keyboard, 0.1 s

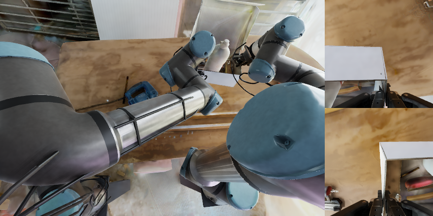R 414 568 504, 6 93 37, -98 0 18, 7. L 161 575 513, 8 85 52, -99 0 16, 5. Camera 766, 4 91 41, 100 -4 0

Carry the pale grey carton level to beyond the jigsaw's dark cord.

R> a6 r1 x7 L> a6 r1 x4
